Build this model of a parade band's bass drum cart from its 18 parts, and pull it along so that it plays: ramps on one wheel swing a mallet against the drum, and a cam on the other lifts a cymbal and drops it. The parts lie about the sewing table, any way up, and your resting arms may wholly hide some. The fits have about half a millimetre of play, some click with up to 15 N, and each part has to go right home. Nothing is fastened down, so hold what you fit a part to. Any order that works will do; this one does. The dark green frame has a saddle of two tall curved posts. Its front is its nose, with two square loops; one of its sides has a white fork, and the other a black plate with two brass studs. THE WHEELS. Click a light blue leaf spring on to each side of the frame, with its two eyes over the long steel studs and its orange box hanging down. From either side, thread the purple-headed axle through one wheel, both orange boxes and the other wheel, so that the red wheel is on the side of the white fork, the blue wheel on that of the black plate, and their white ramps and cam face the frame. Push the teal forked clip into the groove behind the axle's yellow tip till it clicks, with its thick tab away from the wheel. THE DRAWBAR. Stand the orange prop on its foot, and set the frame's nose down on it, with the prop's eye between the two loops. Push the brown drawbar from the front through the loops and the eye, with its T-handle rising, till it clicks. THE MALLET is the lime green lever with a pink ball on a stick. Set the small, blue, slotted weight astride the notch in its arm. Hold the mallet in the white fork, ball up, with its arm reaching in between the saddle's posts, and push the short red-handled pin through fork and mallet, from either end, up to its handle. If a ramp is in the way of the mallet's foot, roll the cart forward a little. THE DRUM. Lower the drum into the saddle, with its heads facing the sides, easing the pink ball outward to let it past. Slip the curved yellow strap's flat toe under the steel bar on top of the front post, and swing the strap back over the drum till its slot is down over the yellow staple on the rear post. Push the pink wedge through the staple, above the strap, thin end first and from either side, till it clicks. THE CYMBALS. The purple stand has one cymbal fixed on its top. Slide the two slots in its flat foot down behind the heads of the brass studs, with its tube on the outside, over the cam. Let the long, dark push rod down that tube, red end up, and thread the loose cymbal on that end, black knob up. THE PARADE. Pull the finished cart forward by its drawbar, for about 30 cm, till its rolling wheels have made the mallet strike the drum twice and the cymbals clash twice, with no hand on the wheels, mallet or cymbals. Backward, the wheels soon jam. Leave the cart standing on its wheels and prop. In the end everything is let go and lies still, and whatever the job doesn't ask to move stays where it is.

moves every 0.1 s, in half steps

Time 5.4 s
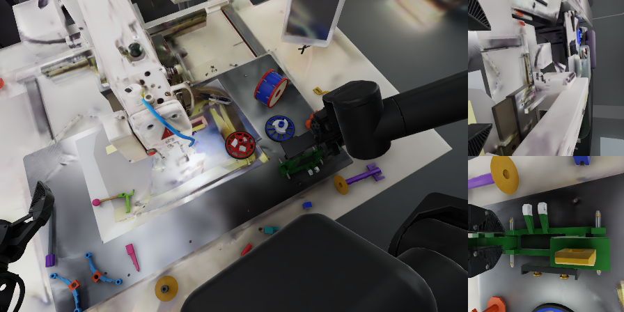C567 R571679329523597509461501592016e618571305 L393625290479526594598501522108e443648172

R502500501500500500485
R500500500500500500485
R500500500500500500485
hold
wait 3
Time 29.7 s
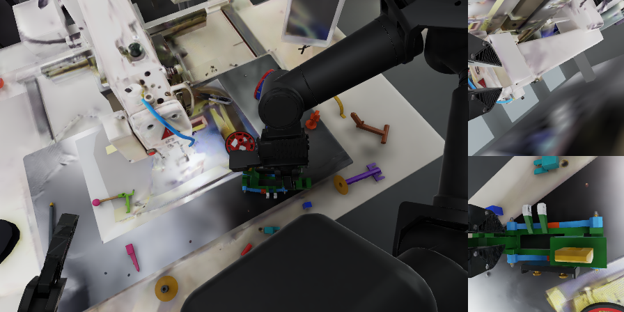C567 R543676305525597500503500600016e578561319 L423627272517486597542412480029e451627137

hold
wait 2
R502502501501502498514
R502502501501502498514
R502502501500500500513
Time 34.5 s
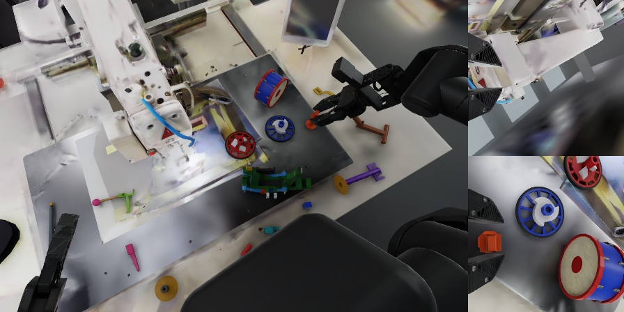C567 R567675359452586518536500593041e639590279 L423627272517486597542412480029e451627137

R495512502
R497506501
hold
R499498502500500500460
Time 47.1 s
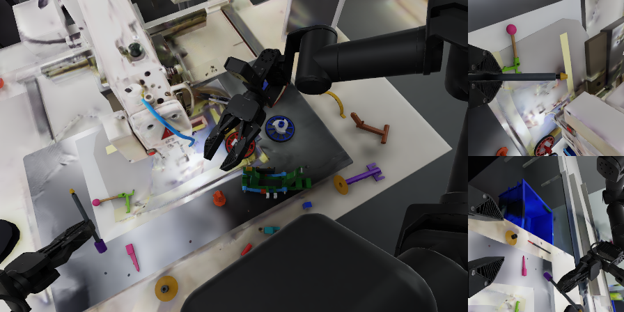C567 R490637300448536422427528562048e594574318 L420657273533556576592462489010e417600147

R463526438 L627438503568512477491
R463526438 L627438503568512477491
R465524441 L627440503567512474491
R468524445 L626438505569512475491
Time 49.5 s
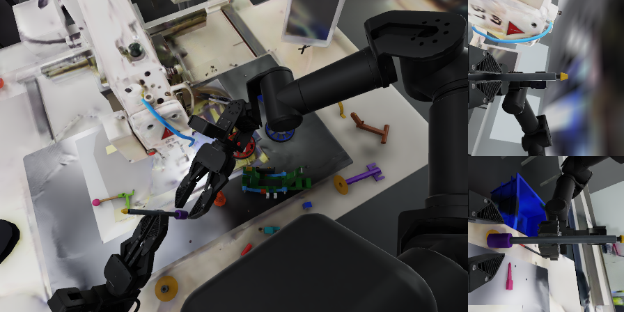C567 R473648276449535422426528561040e581580321 L466632274551464579574472439010e456636144

R490508479
R495504484
R499502493
R500500496
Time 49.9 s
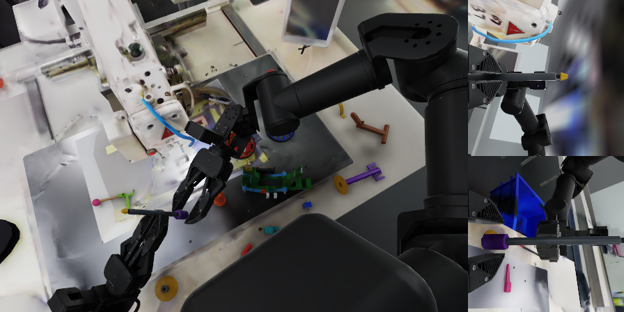C567 R472649274449535421426528561040e579580322 L466632274551464579574472439010e456636144

R501500498498498499461
R501500498498498499461
R500500500500500500472
R500500500500500500481
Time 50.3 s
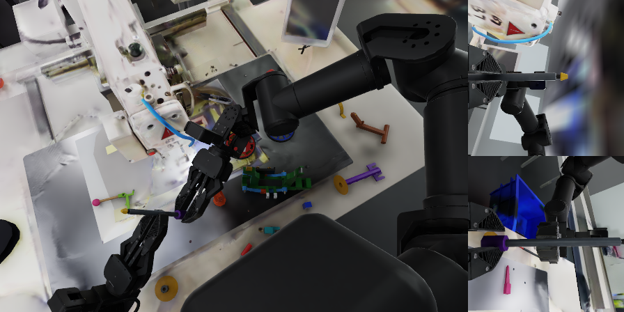C567 R472649274450535421425528560020e579580322 L466632274550464579574472439010e456636144

R500500500500500500481
R500500500500500500481
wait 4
L500500500500500500514
L500500500500500500512
L500500500500500500510
hold
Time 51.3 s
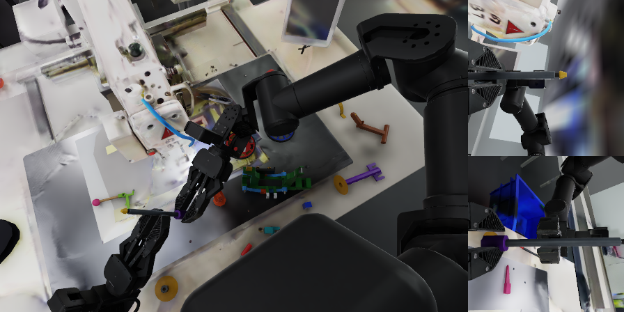C567 R472649274450535421425528560020e579580322 L467632274551464578574472439020e456636143

hold
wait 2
L492506489
L484512478
L472522458
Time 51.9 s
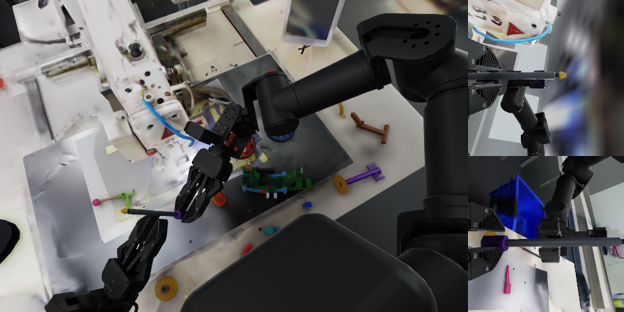C567 R472649274450535421425528560020e579580322 L465633271551463578574472439020e456634142

L465528446
L468526454
L476518467
L489508483
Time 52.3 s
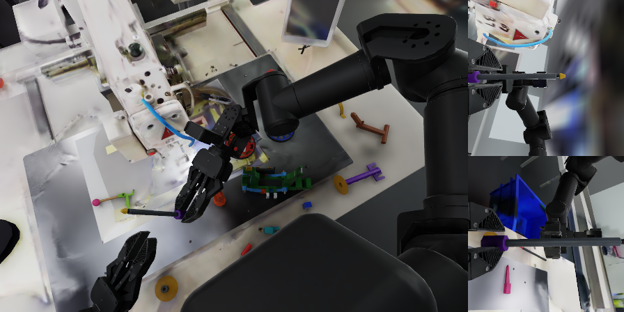C567 R472649274450535421425528560020e579580322 L459637263550464578574472439020e457631139

L497506494
hold
hold
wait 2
R516496508502500501490 L509510514496502503529
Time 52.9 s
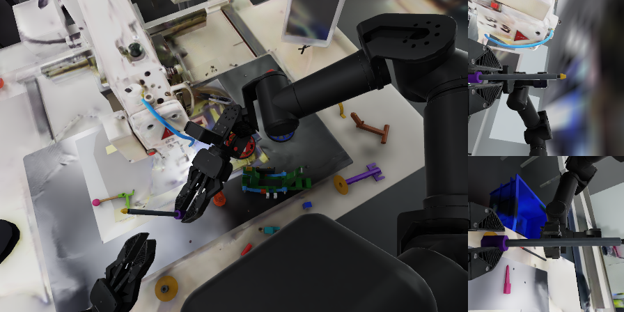C567 R473649274450535421425528560020e580580321 L459638263551465579574472439023e456631139

R532494517506498501490 L518520530494504503529
R562486537513498500490 L537538562487510507522
R587480550519496499490 L551554588483512511508
R601476562521496499490 L560558601484514519500
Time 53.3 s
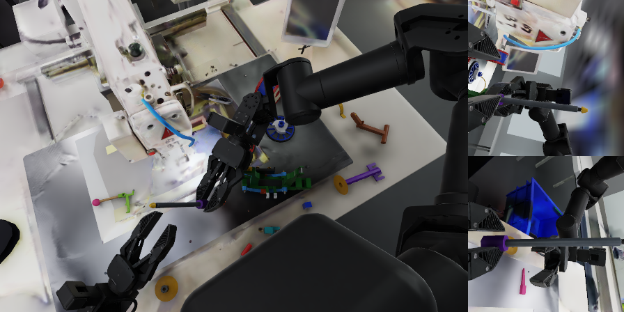C567 R484647280452541423423524560020e590576320 L466646274556474579573470438048e453636145

R603474562522496500490 L565562606482514522500
R604474565522496500490 L564560607483510529500
R605472563521496502490 L565560608485508537500
R598474562521498502490 L564558610489506544500
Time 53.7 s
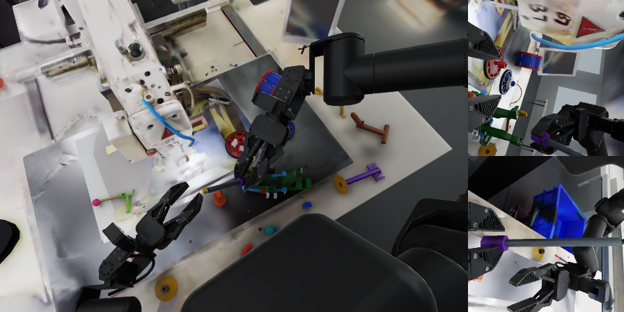C567 R509643293457555428420514559020e611573310 L480662298564503576575479437048e446646164

R594476558521498502490 L564558610489504546500
R567480544515498501490 L564548603495502540500e507534599
R543484529511500501490 L564540594498500535500e518530595
R519492515 L558530580499500520500
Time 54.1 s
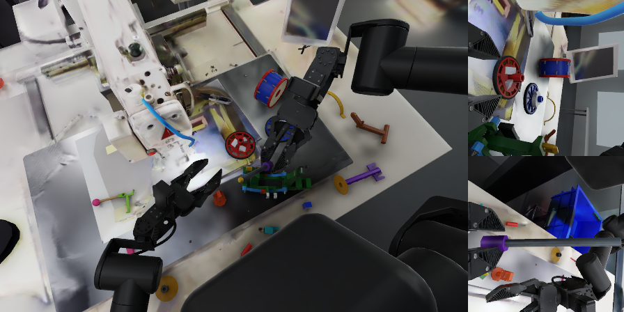C567 R522640301458562433419508558020e622575302 L491673317561524576578498438048e447652183

R503494506 L555518567500500509500
L547520558
L545516553
L531510541
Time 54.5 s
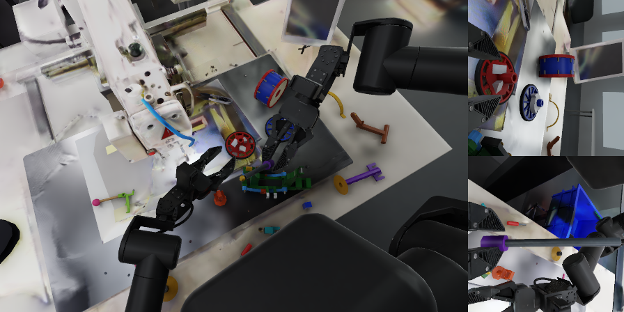C567 R522640301457562434419507559020e623575302 L500678328560526576579499438048e452654194

L522504527
L511502514e491496518
L504500505e486496509
hold
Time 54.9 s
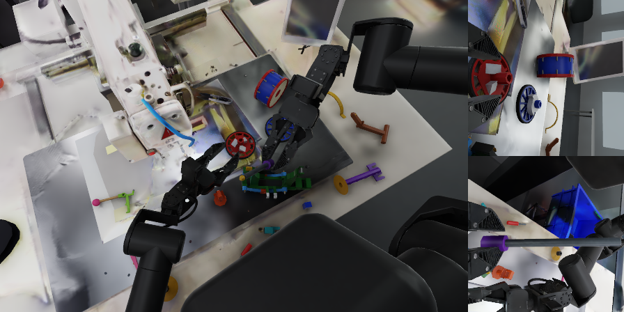C567 R522639301457562434419507559020e623575302 L502678331560526576579500438048e452654198

hold
hold
hold
L505500507500500500489
L510502512500500500489
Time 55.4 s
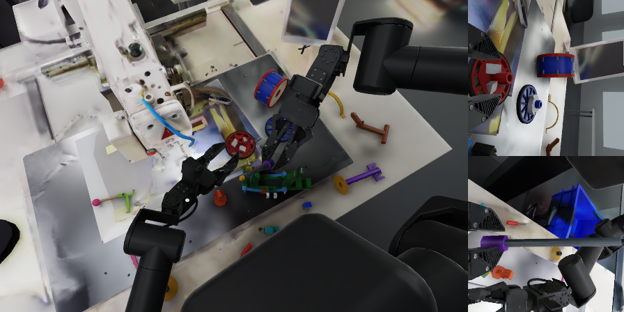C567 R522639301457562434419507559020e623575302 L503678331560526576579499438044e452654198

L518504521500500500491
L525506526
L526506527e496494534
L523506525e491492534
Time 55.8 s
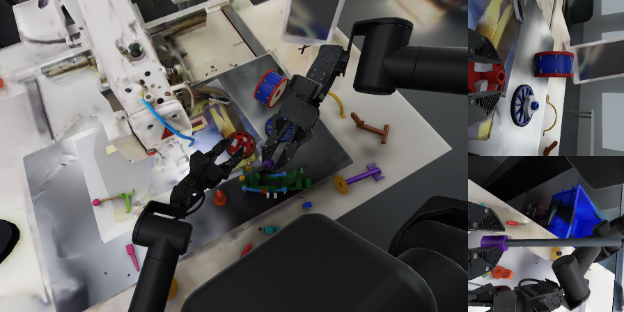C567 R522639301457562434419507559020e623575302 L507679336560526576579499439038e453654203

L518508523
L518506521
L516502517
L510502512e488492519
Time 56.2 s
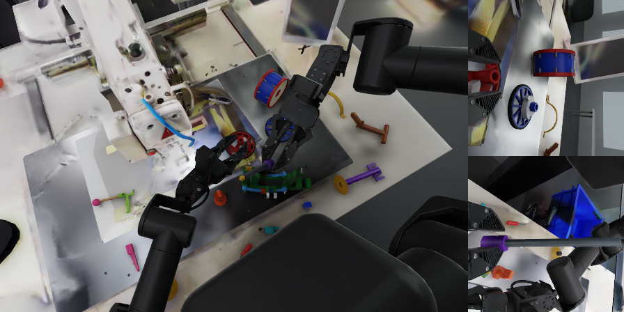C567 R522639301457562434419507559020e623575302 L510681340560526576579499438038e454653208

L505502507e484492514
hold
L501502498500502500462
L500500500499500497462
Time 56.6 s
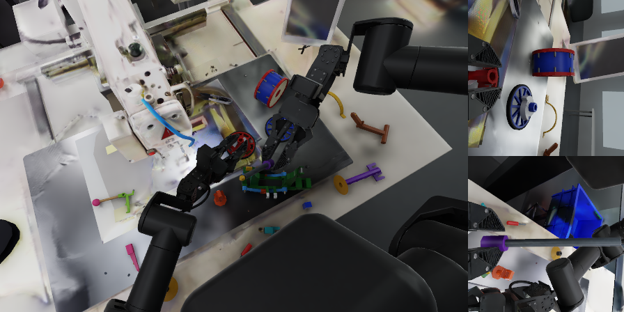C567 R522639301457562434419507559020e623575302 L510681340560526576578499438024e451652209

L500500500498500499472
L500500500500500500481
L500500500500500500480
L500500500500500500480
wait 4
L500490500
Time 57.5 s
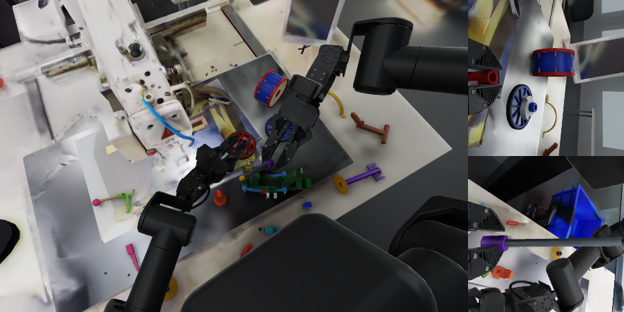C567 R522639301457562434419507559020e623575302 L510681340560526575578499438020e451652209

L500478500
L503458486506494505490
L506448471512488511490
L523458433523480521490e488506424
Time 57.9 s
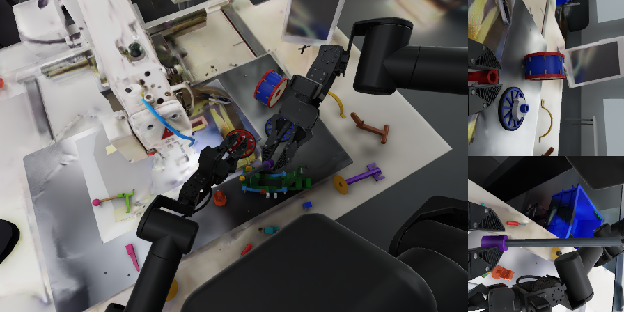C567 R522639301457562434419507559020e623575302 L510673337552525582583509445020e450653203

L536472404531472532490e496506399
L556486371536474539490
L561492361540476541490
L561494356541482542490
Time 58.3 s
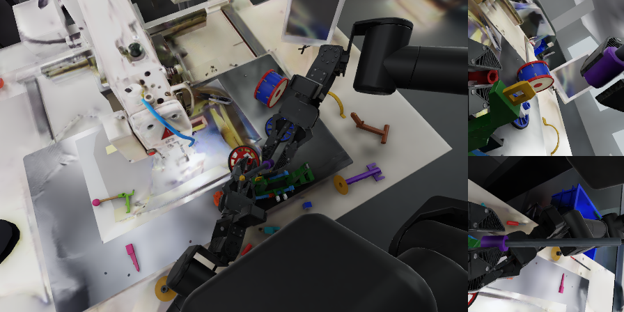C567 R522639301457562434419507559020e623575302 L516668315526510596583548473020e451653183

L559496357541488542490
L537486368543496543490
L514482377542502544490
L469468398540510544490
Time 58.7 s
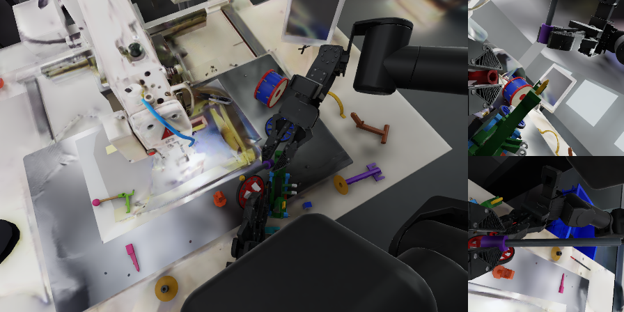C567 R522639301457562434419507559020e623575302 L520663289523485596563577497020e445647171

L438458416539518543490
R493500501507494499490 L405444435540524541490
R485502503515490497490 L397436442537530537490e372392485
R465502507533480492490 L396438444532538534490
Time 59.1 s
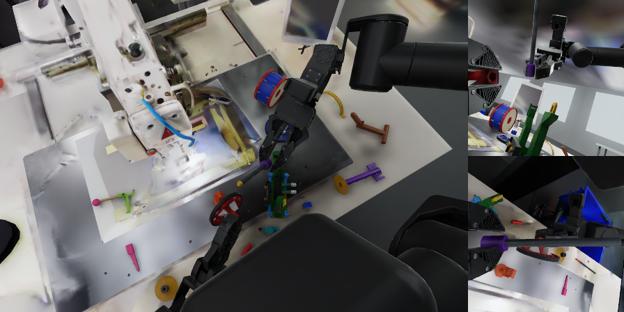C567 R520640302462568437417505555020e619572304 L503652274547470583541591509020e422630167

R452502509547470488490 L402440438526544532490
R444496509552464487490 L432450422520548531490
R443498511555464486490 L462460404517552529490
R441498510557462487490 L496470385509558522490
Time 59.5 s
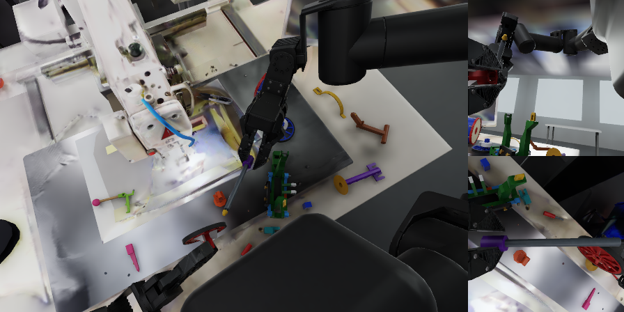C567 R510641304483590460406497534020e603559311 L492643255579473555527596509020e407608167

R441498510557462487490 L512476378502558522490
R444498509554464487490 L518480405499550515490
R444500507551466488490 L516484439496540512490
R459500506537474490490 L511488497499524506490
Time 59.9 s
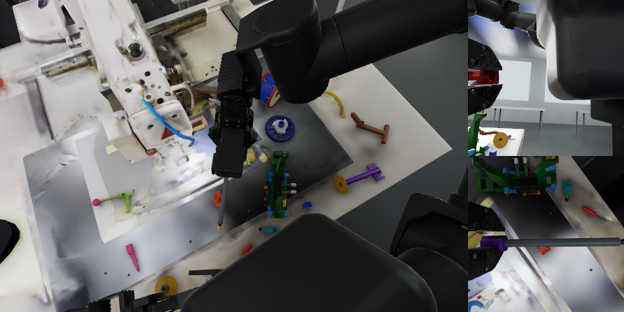C567 R500641306497600491401498512020e585546312 L495640238594482528519598500020e404600167

R471498503524482492490 L507492539501510503490
R486498506513492498490 L502494562
R493498501 L501496564
L499496549
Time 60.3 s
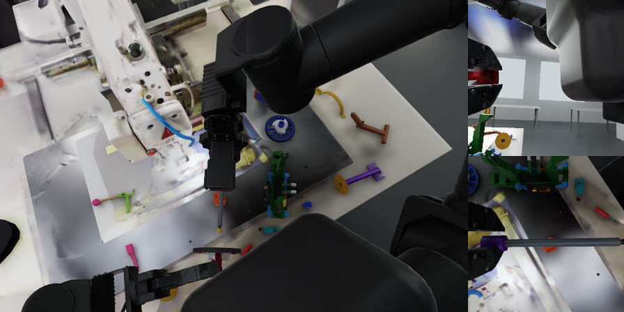C567 R497641306501600501400501504020e577542311 L496640249596483524517599499020e405609175

L500496534
R496498503 L499498515e507518508
R496498503 L499498506e506512501
hold
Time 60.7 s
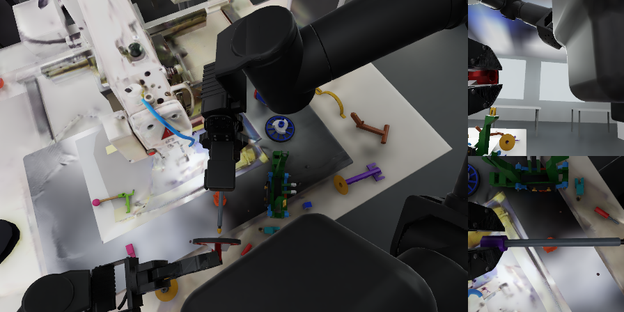C567 R497641306501600501400501504020e577542311 L496640252596483524517599500020e406612177

hold
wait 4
L502498505500502500490
L503498511498504499490
L502498513
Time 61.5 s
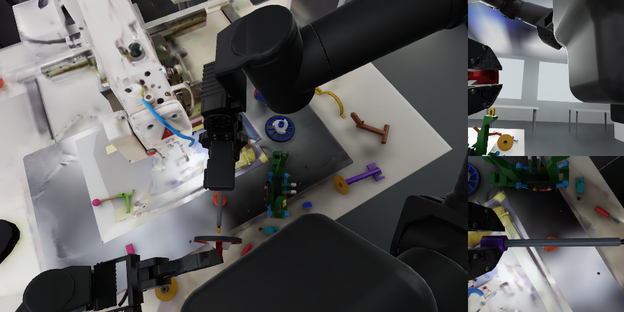C567 R497641307500600501400500504020e577542311 L497639254596483523517598499020e406614178

L500500509
L500500509
L500498513
L502498514
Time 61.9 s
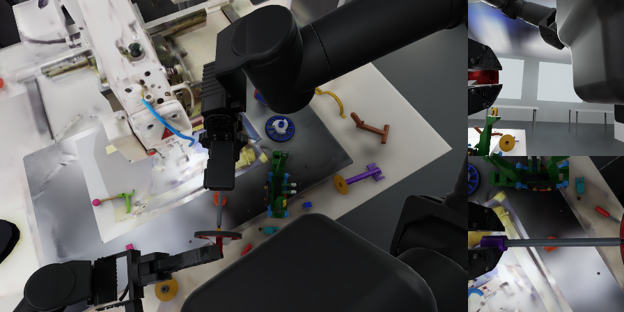C567 R496641307500600501400500504020e577542311 L497639256596483523518598499020e406615180

L502500514
L502500514
L501500516
L501498521
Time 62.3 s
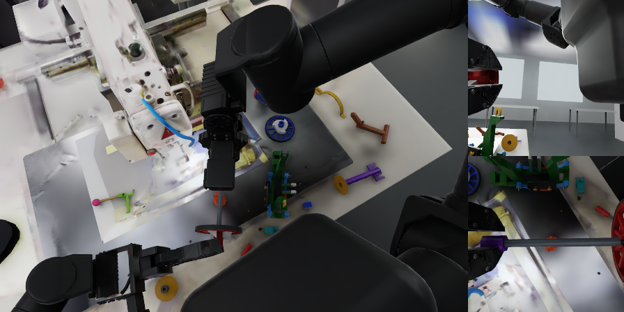C567 R496641307500600502400500504020e577542311 L497640258596483523517598499020e407617182

L500498522
L500498531
L500498538
L502498553
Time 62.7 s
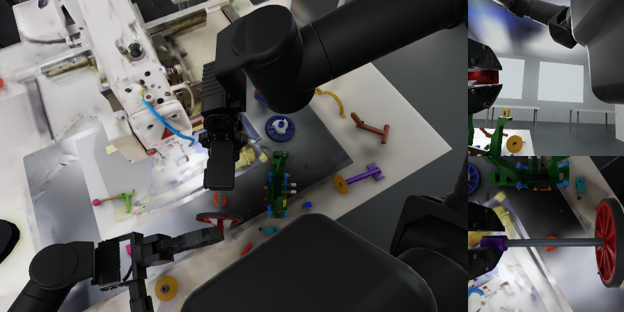C567 R497641307500600502400500504020e577542311 L497640265596483522518598498020e408620189

L501498564
R499500493 L501498577
R498500490 L499498580
R500500496 L501498568
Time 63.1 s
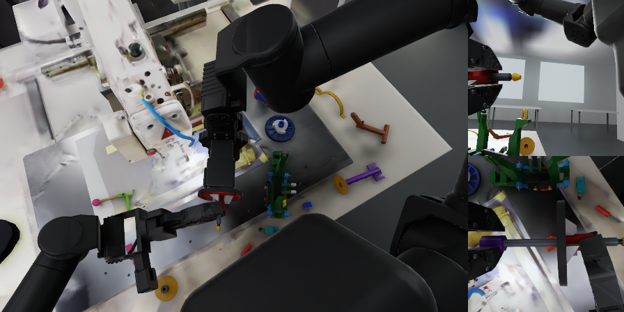C567 R496641307500600501400500504020e578542311 L497640279596483522518598499020e411624200

L501498559
L500498543
L500500534
L499500529
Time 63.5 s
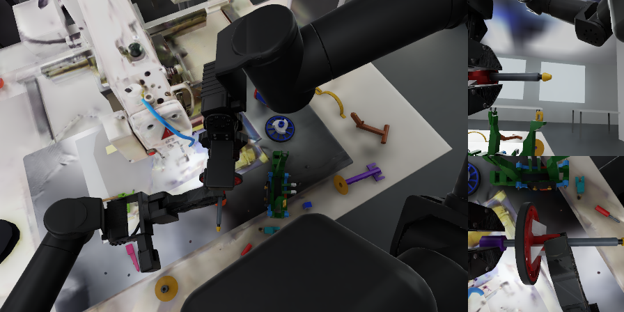C567 R496641307500600501400500504020e578542311 L498640287596483522518598499020e413625208

L501500525
L499500515
L498500512
L499500515
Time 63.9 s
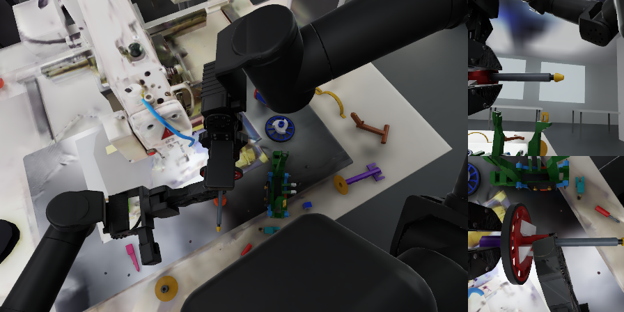C567 R496641307500600501400500504020e578542311 L498640290596483522518598499020e414625211

L500500518
L499500511
L497500510
L498500512
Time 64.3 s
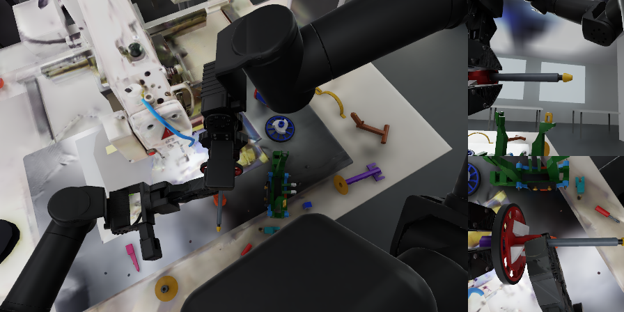C567 R496641307500600501400500504020e578542311 L498639293596483522518598499020e414625213

L498500512
L497500505
hold
hold
L499500502502500501514
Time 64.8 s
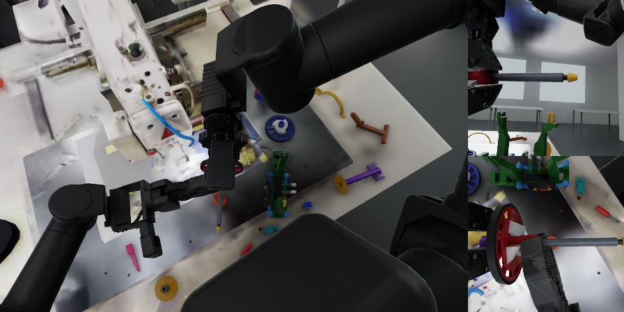C567 R496641307500600501400500504020e578542311 L498639294596483522518598499020e415625215

L499500502502500501512
L499500502499500502510
hold
hold
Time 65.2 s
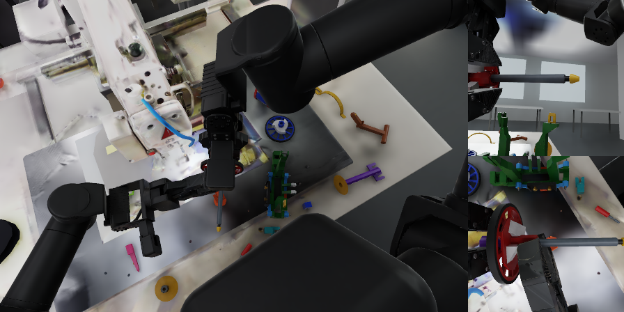C567 R496641307500600501400500504020e578542311 L498639294596483522517598499031e415625215

hold
hold
L487504495
L472506492
L449510489
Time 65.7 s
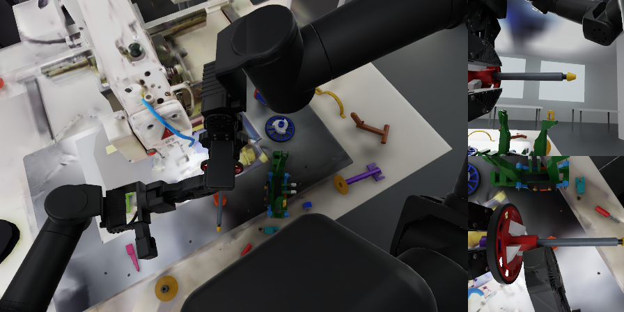C567 R496641307500600501400500504020e578542311 L496640293596484522517599498031e414625214

L432510487
L441508492
L459504497
L480500499
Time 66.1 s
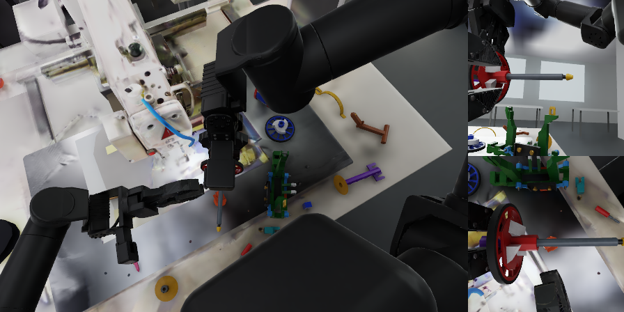C567 R496641307500600501400500504020e578542311 L484642290596484522517599498031e412622213

L493500501
hold
hold
R517498511502502505490 L507502499492498503521
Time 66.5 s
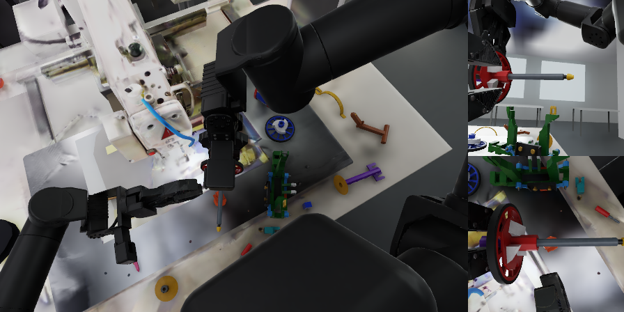C567 R496641307500600501400500504020e578542311 L484642290596484522517599498031e412622213

R535496520503504511490 L515508501482498504521
R569490540502510522490 L533522497461500509516
R596484554502512530490 L547530497447500515506
R613482565501514537490 L553536494439500518500
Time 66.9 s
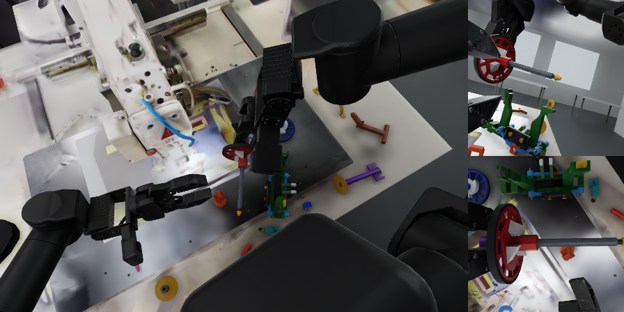C567 R512639316484598505402483508020e606553305 L491646292596499527509595469051e410619211

R615482564502514539490 L556538491437502517500
R610482562502516539490 L560538488435502516500
R600480559500516538490 L562536489434502518500
R570482548500512531490 L561534487434502518500
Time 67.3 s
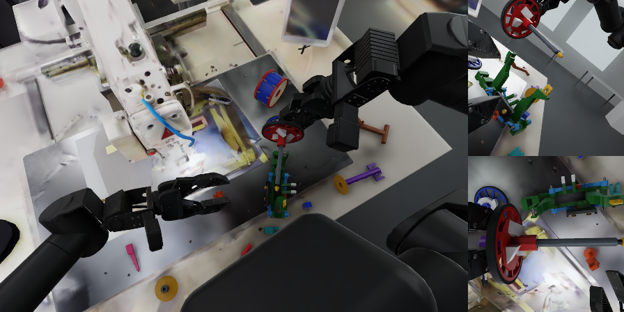C567 R534636328461592509410460516020e635590286 L502654291595524522499570428051e407613212

R548486538500510522490 L560528488437502517500
R524492519499504511490 L561528491437500517500
R509500509 L565526491437502517500
L564528490440502516500
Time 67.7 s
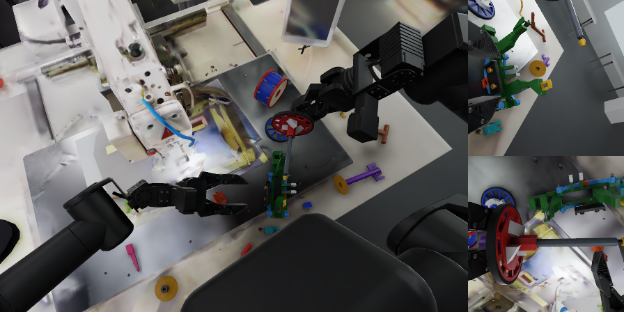C567 R538634332455589510413454518020e636600280 L514661290590542507494529404051e408610220

L562528494444502516500
L560526493458502512500
L556524496471502508500e538518549
L541522494484500505500e526522527
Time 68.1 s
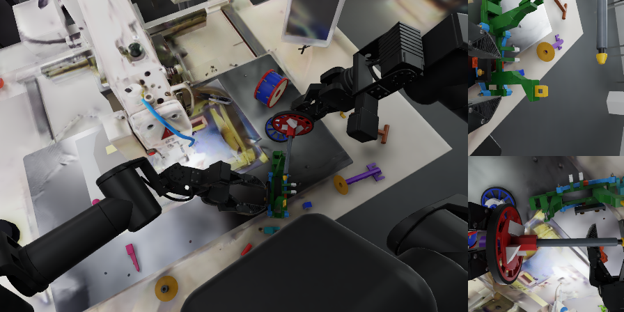C567 R538635332455589510413454518020e636600280 L524667289586550494492501400051e414610231

L531512496
L515504497
L508502497
hold
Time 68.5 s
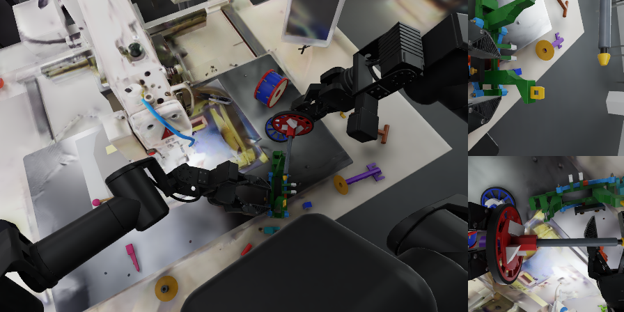C567 R538635332455589509413454518020e636600280 L527668289586550494493500400051e415612233

hold
L508504497498502499489
L514508498498502499489
L524514497500502500491
